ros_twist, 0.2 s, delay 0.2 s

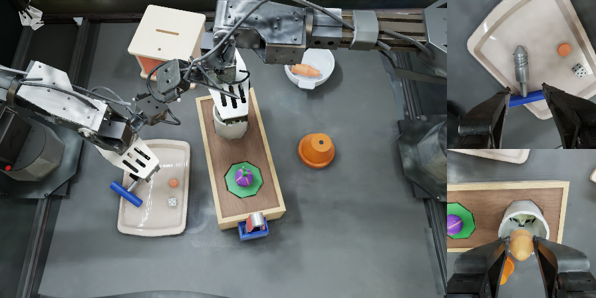R 48 10 166, 1 1 -100, 98 18 1, 26. L -47 213 73, 0 -1 -100, -59 -81 1, 37. Camera -249 1 696, 37 4 -93, 2 -100 -4

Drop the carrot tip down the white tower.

right_twist: {linear: {x: 0.001, y: 0.003, z: -0.001}, angular: {x: 0.00, y: 0.00, z: 0.00}}
right_gripper: {position: 0.010}
left_twist: {linear: {x: -0.001, y: -0.002, z: 0.001}, angular: {x: 0.00, y: 0.00, z: 0.00}}
left_gripper: {position: 0.037}
